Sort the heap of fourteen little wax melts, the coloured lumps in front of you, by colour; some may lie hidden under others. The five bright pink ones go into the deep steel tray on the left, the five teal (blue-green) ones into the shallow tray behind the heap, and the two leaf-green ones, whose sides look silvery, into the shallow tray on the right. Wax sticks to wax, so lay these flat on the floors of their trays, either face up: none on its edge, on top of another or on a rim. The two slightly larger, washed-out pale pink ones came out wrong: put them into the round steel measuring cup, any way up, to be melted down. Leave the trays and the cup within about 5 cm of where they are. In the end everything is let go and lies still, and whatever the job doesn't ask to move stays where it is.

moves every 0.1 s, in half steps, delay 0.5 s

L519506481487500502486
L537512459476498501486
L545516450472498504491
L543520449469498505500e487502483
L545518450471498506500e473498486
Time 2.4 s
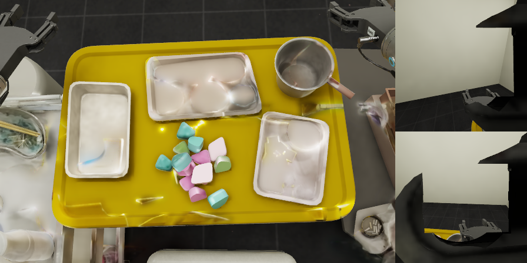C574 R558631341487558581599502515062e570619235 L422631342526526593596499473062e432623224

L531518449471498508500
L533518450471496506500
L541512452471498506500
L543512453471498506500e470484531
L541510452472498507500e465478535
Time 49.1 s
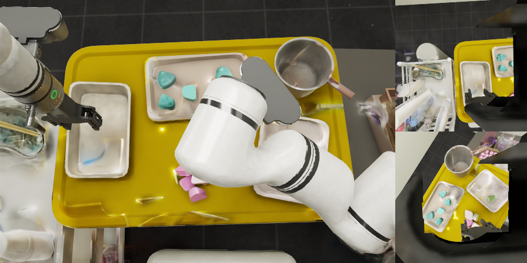C574 R500658284498599514558513419052e543602255 L438655297500600500600500497047e406557258

R483506485494508501500e499480513
R483504485494506501500e501480514
R489502491496506500500
R489504491497506498500
R488504488496504500500
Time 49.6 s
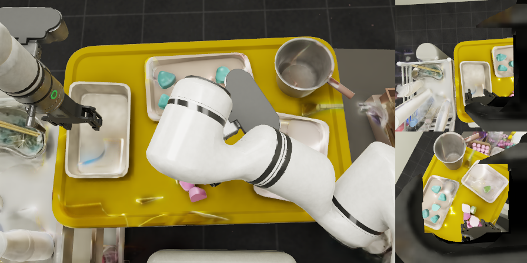C574 R494660279500600506550506413052e539599257 L438655297500600500600500497047e406557258

R487504487496504500500e502478515
R488504488496504500500e505474519
R496498500
hold
hold
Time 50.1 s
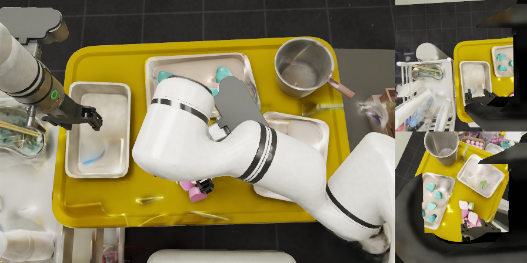C574 R491662275500600502544502410052e538596258 L438655296500600500600500497047e406557258

hold
hold
R518514509
R536528517
R532530517
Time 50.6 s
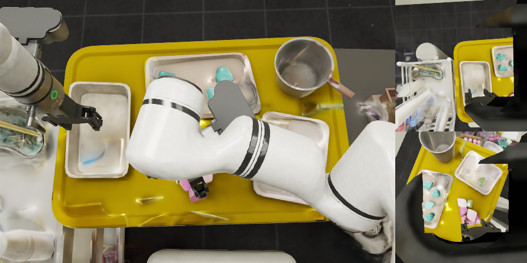C574 R490662274500600500543500410052e539593260 L438655296500600500600500497047e406557258

R517528510e527496510
R505526503e520490513
R504522505
R501512503500502500460
R501506498500500500460
R498502499500500500461
R500502500500500500463
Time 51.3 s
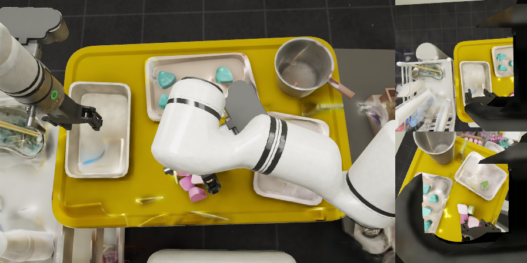C574 R495669276501600500543500410052e544594261 L438655296500600500600500497047e406557258

R500502500500500500463
R498502499500500500463
R498454499
R500408500
R501432503e504458524
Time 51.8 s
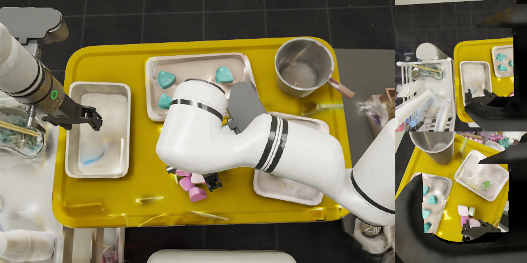C574 R495671277501600500542500409037e545593262 L438655296500600500600500497047e406557258

R502478504e507480511
R502496501
hold
hold
hold
hold
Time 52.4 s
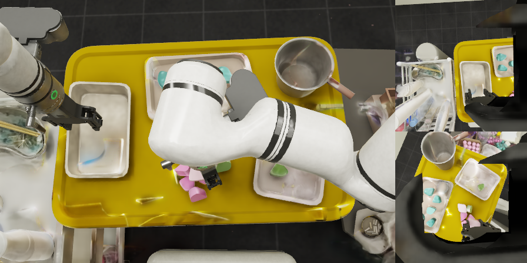C574 R495660276501600500542499409037e545588265 L438655296500600500600500497047e406557258

hold
R518496520
R536494541503500502490
R546492552
R546492552
R547492550503502499490
R545492549
R545492549502502501490
R545492549503502502490
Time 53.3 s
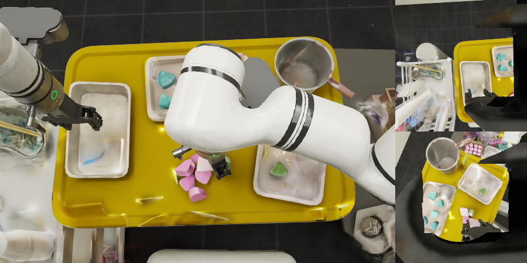C574 R500658282500600501543501410037e549587266 L438655296500600500600500497047e406557258

R547492550
R545492549502502501490
R545492549
R543492548502502501490
R544492550504502500490
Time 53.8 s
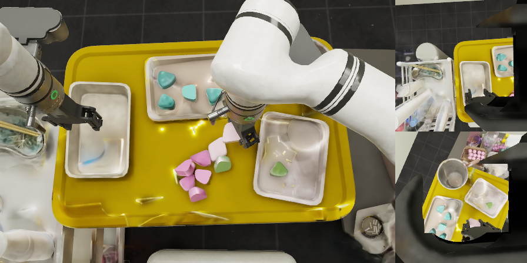C574 R512656295500600504543503410037e557584268 L438655296500600500600500497047e406557258

R544492550
R545492549
R542490549503502502490
R540490550
R544490550503502502490
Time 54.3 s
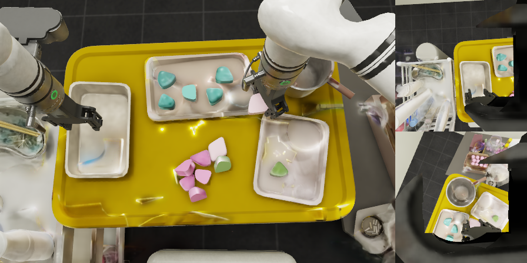C574 R523654307500600506543505410037e563580269 L438655296500600500600500497047e406557258

R541494548
R539502547504502500490
R521528531
R508552517
R499564502
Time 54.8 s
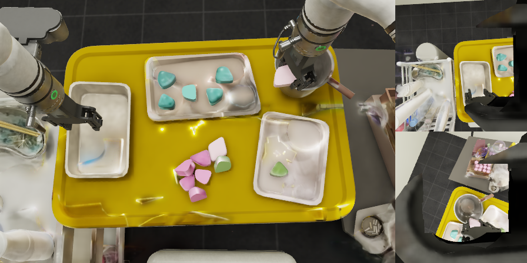C574 R536652320499600508543507410037e565576270 L438655296500600500600500497047e406557258

R498564499
R498552496
R499540497
R498522499500500500514
R497506498500500500507
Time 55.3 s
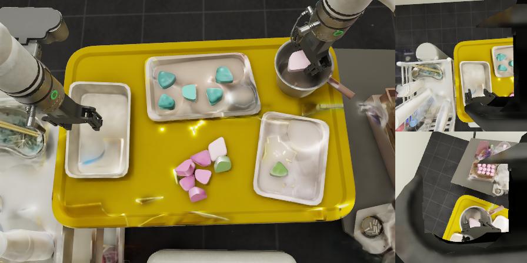C574 R542659329499599510542510410037e562575271 L438655296500600500600500497047e406557258

R497500501500500500505
hold
hold
R496502500
R497456501
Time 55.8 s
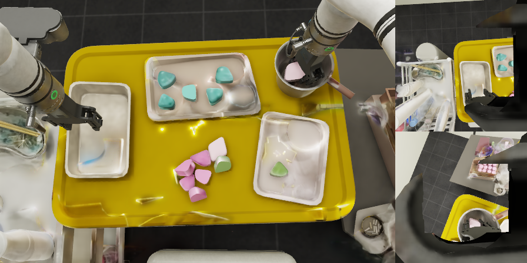C574 R542668328499599510542510410041e559578270 L438655296500600500600500497047e406557258

R498412499
R507392504
R508392502
R502434504
R501478503
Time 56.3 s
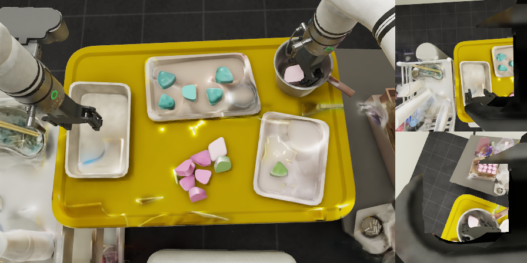C574 R542667328499600510542509410043e559577270 L438655296500600500600500497047e406557258

hold
hold
hold
hold
R488506493500496500500e498506499
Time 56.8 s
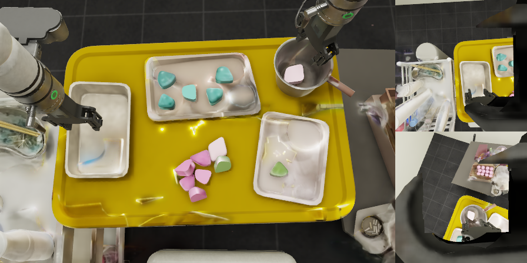C574 R542647328499599510542510410043e563569272 L438655296500600500600500497047e406557258

R451522472498480496500e487520499
R408542439494460494500e469534497
R372556403490444494500e456546492
R359562374490436494500e449552488
R363556355490436496500e449552483
R383546353489440498500e453546481
R416536373491452499500e459538482
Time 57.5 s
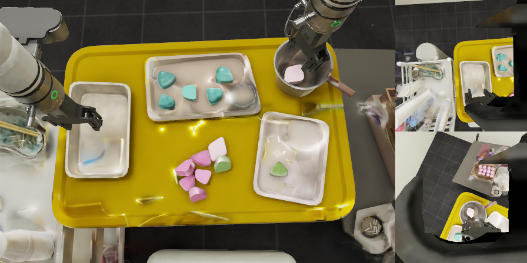C574 R536649324500600509551508414043e561572271 L438655296500600500600500497047e406557258

R450520418496470500500e475524487
R482508468498488499500e490510494
R499502494
hold
hold
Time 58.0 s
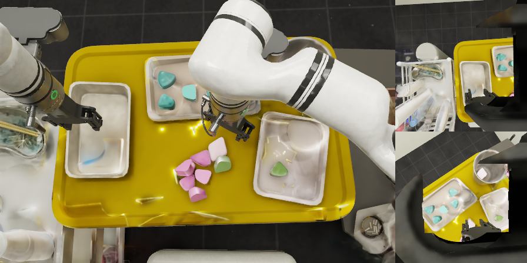C574 R504662292500600501588500452043e551583268 L438655296500600500600500497047e406557258

hold
R504516517500500500508
R512530531500500500508
R511532528500500500506
R508530517
R504526509
R504522505
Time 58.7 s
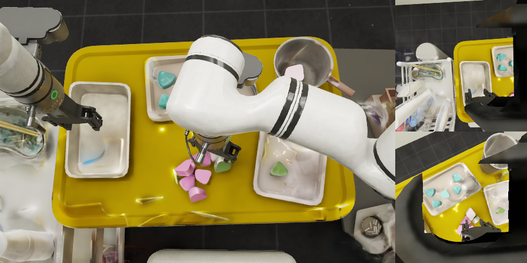C574 R499664285500600500592499461044e548585267 L438655296500600500600500497047e406557258

R501520503e503496502
R502520501e503496502
R499508502502502501460
R499504502502502501460
R501502503500500500460
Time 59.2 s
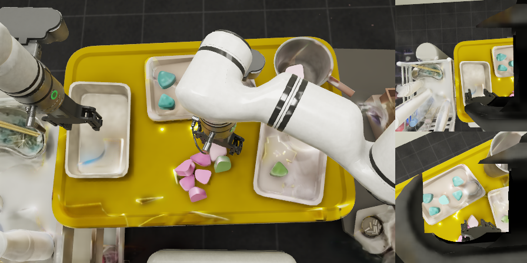C574 R501671290500600500592500461051e547587266 L438655296500600500600500497047e406557258

R501502503500500500463
R501502503500500500463
R502502501500500500463
R502476501
R502450501
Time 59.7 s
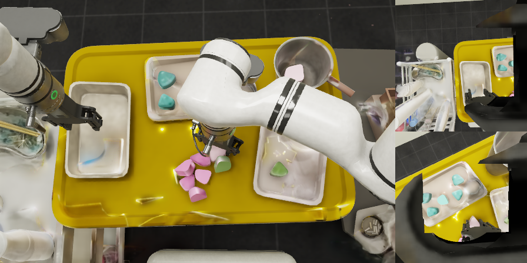C574 R501674290500600500592500461037e548587266 L438655296500600500600500497047e406557258

R501436503
R501436503
R499462502
R499488502
hold
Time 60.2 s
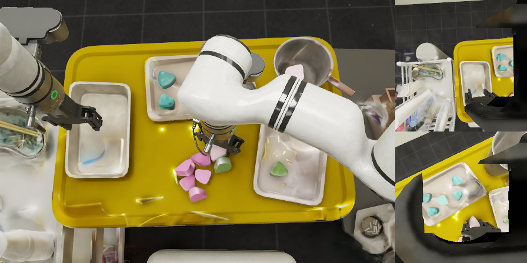C574 R501671290500600500592500461037e548586266 L438655296500600500600500497047e406557258

hold
hold
hold
hold
hold
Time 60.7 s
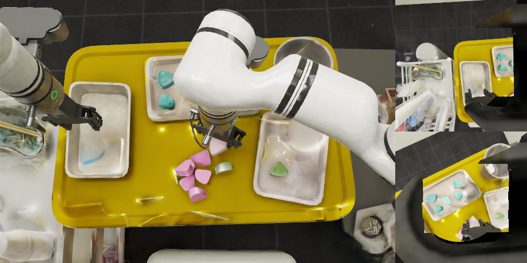C574 R501662291500600500592500461037e549581269 L438655296500600500600500497047e406557258

R522492518502496501490
R541484537503492499490
R552480549504492500490
R551480547504492500490
R552482549504492500490
R551482547503492499490
R551482547502492501490
R549482546503492502490
R551482547504492500490
R552482546504492500490
